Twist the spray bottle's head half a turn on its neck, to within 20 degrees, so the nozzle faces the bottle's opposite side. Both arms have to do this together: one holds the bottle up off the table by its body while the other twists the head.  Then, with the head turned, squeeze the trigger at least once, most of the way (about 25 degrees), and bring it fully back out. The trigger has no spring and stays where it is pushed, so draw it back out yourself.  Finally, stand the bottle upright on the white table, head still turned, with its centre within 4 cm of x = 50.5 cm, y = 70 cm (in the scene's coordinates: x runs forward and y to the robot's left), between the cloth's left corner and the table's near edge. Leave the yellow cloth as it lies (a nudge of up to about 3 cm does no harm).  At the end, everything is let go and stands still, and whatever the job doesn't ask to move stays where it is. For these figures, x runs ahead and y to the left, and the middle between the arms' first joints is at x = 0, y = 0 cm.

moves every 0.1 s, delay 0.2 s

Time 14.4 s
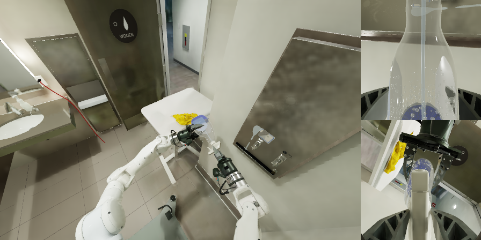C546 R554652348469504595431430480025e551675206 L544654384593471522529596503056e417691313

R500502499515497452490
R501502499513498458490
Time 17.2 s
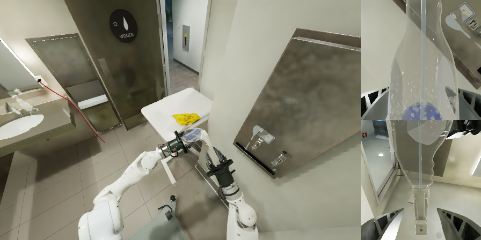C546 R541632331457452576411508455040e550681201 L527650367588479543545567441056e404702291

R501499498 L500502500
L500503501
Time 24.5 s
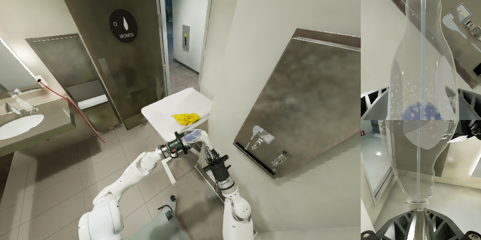C546 R538633337456453576411510455024e548680206 L527650366588480542544567440056e403702291

R508507485500501501507 L486499518496496496490
R507506486 L479500527494494495490
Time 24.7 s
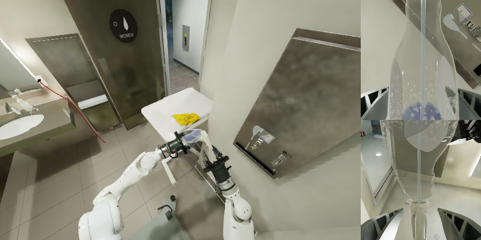C546 R539634335456453577411509455049e549681204 L526650366588479543545566440056e404702290

R505503488 L475500532493493495490
R504503489 L474501533493493495490
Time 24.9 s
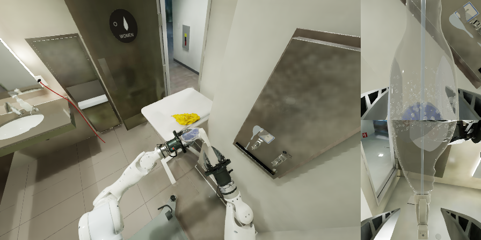C546 R541636333457454577411508455049e549682201 L523650370586478546549563439056e404703289

R503502491 L474501533493493495490
R502500494 L474501533493493495490
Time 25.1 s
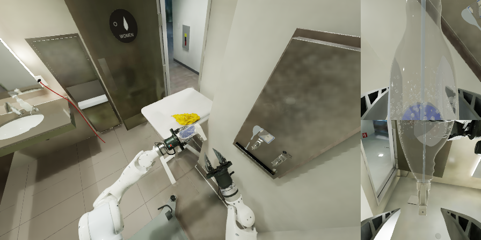C546 R542637330457453577411509456049e549683199 L518650376583477551553558438056e405703288

R501499495 L474500533493493495490
R500498497 L474501533492493495490
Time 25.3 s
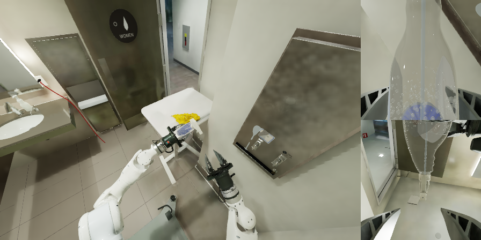C546 R543638329457453577411508455049e549683198 L513650382580477555558553438056e405704288

R500497498 L473501533492493495490
R499497499 L473500532493493495490
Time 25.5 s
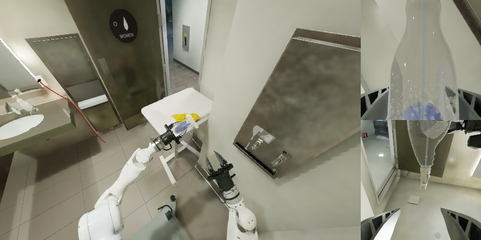C546 R543639329457454577411508456049e549683198 L508650388577477560562548438056e406704288

R499497499 L473500532493493494490
R499497499 L473501532493493494490
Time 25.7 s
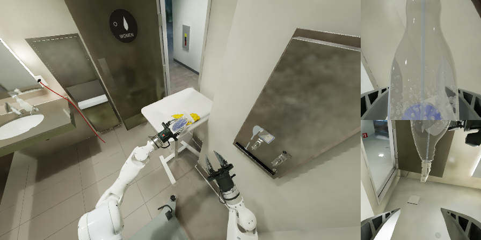C546 R543638329457453577411508455049e549683198 L503650394574478564566542438056e408705289

R499497499 L473502532493493495490
R499497499 L474501532492494495490
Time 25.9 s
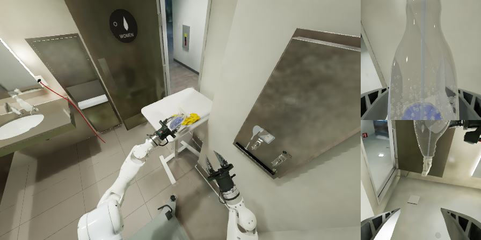C546 R543638329457453577411508455049e549683198 L499650400570478568571537439056e409705289

R500498499 L474500532492494495490
L473500532493493495490
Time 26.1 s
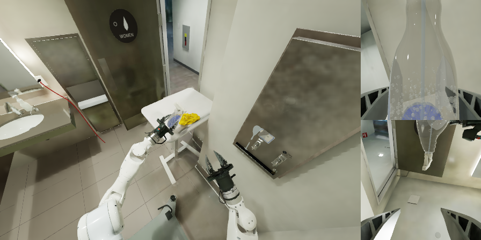C546 R543638329457453577411509455049e549683198 L494650406566479572574531440056e410705291

L474504531493493494490
L474508530493494494490
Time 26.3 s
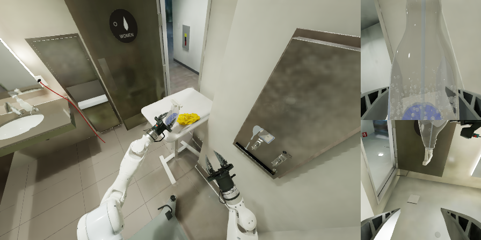C546 R543638329457453577411509455049e549683198 L489650412563481576578525442056e412705293

L475509529493494495490
L475513529493494496490
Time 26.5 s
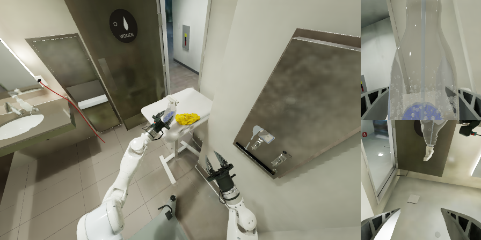C546 R543638329457453577411509455049e549683198 L484651418559481579581519444056e413704294

L476515528494494495490
L476518528493494495490
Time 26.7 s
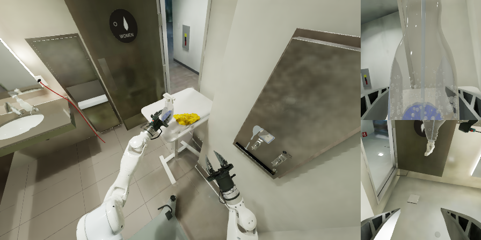C546 R543638329457453577411509455049e549683198 L480653423555483582583515447056e415704296

L477518526493495495490
L479517523494495496490
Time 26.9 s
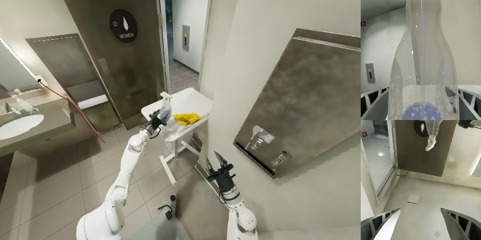C546 R543638329457453577411509455049e549683198 L475657429551485584586509449056e416704297

L482515520495496497490
L487511515497497497490
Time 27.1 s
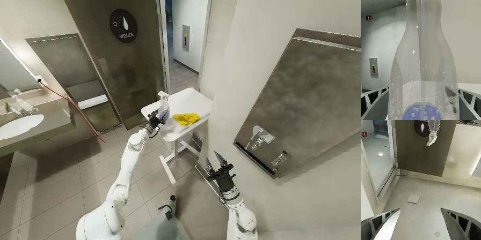C546 R543638329457453577411509455049e549683198 L471660433548487587588505452056e417704298

L491511510498498498490
L495513505
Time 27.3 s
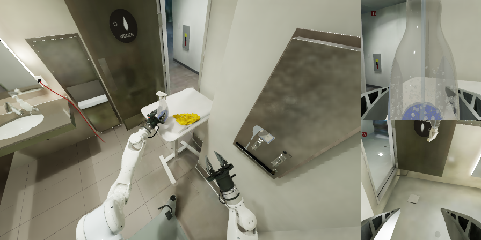C546 R543638329457453577411509455049e549683198 L469662436546488588588502453056e418703299

L496513504
L496511503499499500490
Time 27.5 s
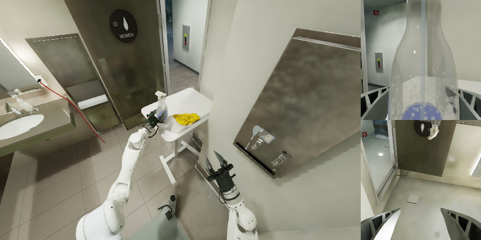C546 R543638329457453577411509455049e549683198 L468664437546488588589501454056e418703299

L496510503
L497510502499499499490
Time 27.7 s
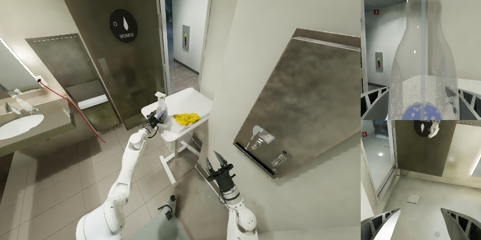C546 R543638329457453577411509455049e549683198 L468666438546489588589501454056e418704298

L498511502
L499511501
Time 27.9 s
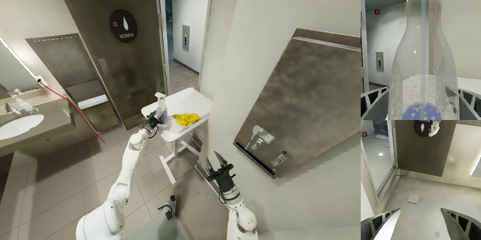C546 R543638329457453577411509455049e549683198 L467667438545488588589501455056e418704298

L499507501
L499505501
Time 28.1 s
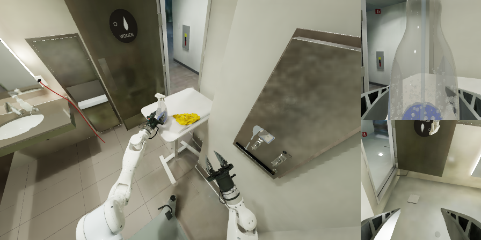C546 R543638329457453577411509455049e549683198 L467669438545488589589500455056e418704297

L498503501
L499503501
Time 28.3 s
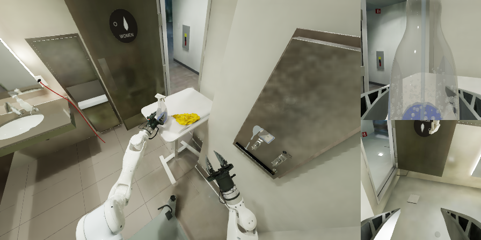C546 R543638329457453577411509455049e549683198 L467669438545488589589500455056e418704297

L499503501
L499503501
L499503501
L499503501
L499503501
L499502500
L499502500
L499503500
L499502500
L499502501
L499502500
L499502500
L499502500499500500530
L499502500499500500530
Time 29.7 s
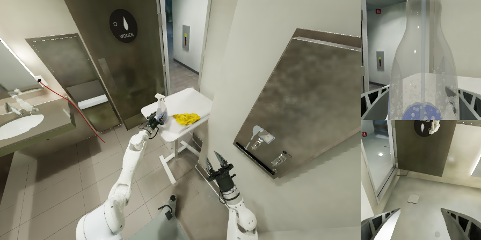C546 R543638328457453577411509455049e549683198 L467669438545488589589500455056e418704297

L499502500499500500524
L500503500499500501506
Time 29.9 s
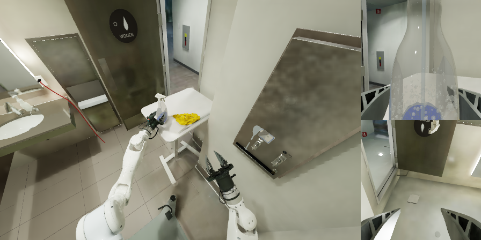C546 R543638328457453577411509455050e549683198 L467669438545488589589500455079e418704297

L500502500
L500502500
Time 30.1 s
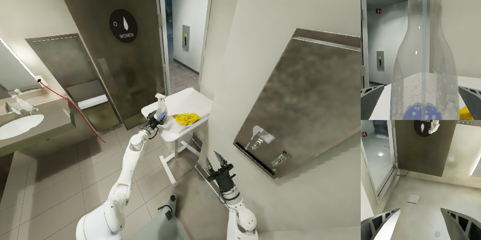C546 R543638328457453577411509455050e549683198 L467669438545489589589500455084e418704297

L500503500
L496503492
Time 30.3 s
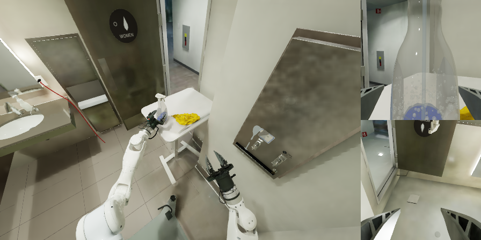C546 R543638328457453577411509455050e549683198 L467669438545489589589500455084e418704297

L492503484
L487503475
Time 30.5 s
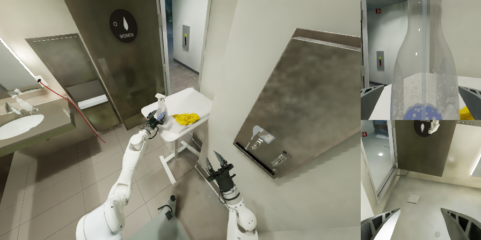C546 R543638328457453577411509455050e549683198 L466669437545489589589501455084e418705296

L485502470
L484502469
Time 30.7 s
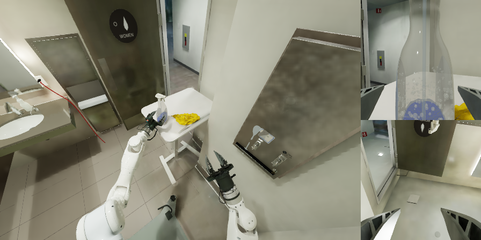C546 R543638328457453577411509455050e549683198 L464669432545489589589500455084e416706292

L485497469
L485493469
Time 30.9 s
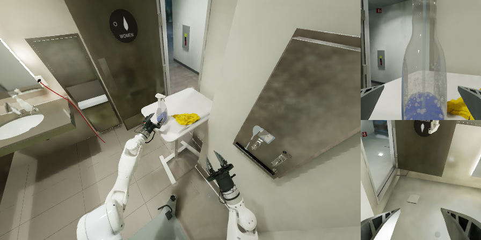C546 R543638328457453577411509455050e549683198 L460670426545489589589500455084e414708286

L487491473
L488479476
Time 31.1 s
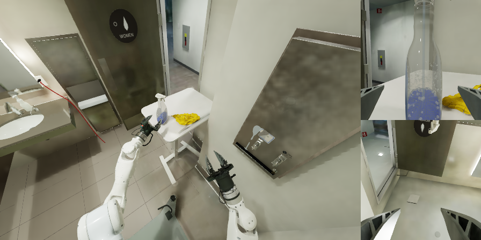C546 R543638328457453577411509455050e549683198 L457668420545489589589500455084e412709281

L489465477
L492465482
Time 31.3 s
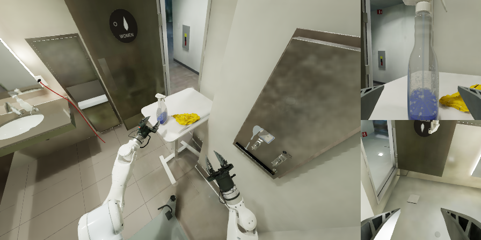C546 R543638328457453577411509455050e549683198 L455665415545490589589500455084e411709279

L495475489
L497490495
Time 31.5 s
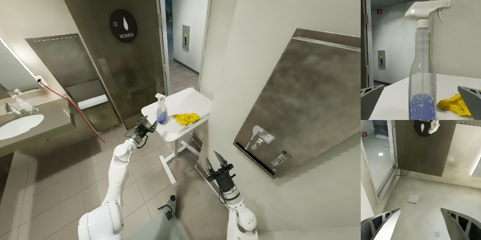C546 R543638328457453577411509455050e549683198 L453657411545489589589500455084e410709278

L498497499
L499502500
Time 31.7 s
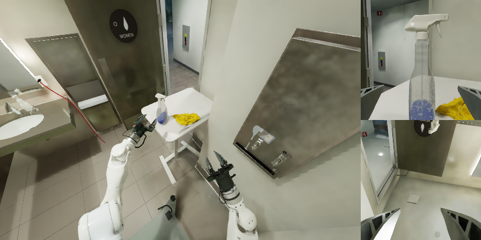C546 R543638328457453577411509455050e549683198 L453654410545489589589501455084e409709279

hold
hold
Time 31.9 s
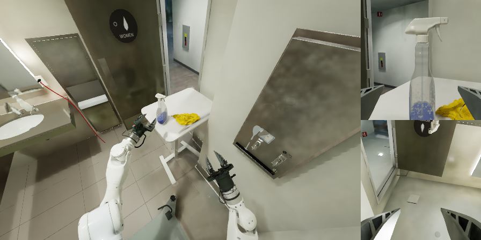C546 R543638328457453577411509455050e549683198 L453654410545489589589501455084e409709279

hold
hold
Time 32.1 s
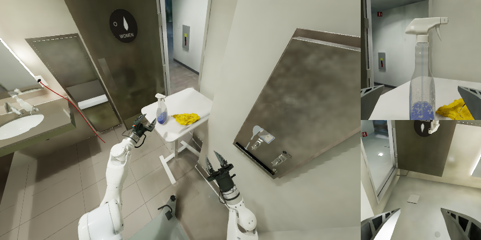C546 R543638328457453577411509455050e549683198 L453654410545489589589501455084e409709279

hold
hold
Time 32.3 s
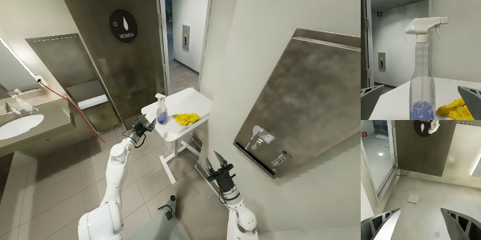C546 R543638328457453577411509455050e549683198 L452654410545489589589501455084e409709279

hold
hold
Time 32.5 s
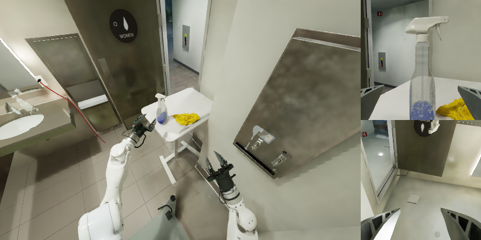C546 R543638328457453577411509455050e549683198 L452654410545489589589501455084e409709279

hold
hold
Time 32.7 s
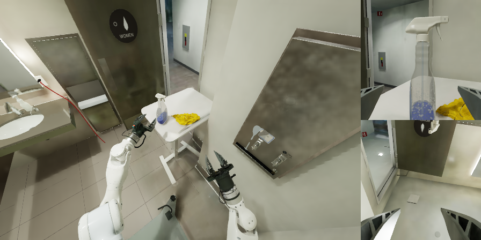C546 R543638328457453577411509455050e549683198 L452655410545489589589500455084e409709279

hold
hold
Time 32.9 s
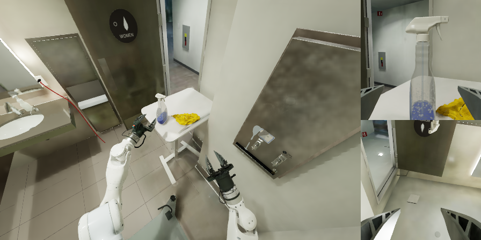C546 R543638328457453577411509455050e549683198 L452655410545489589589500455084e409709279

done
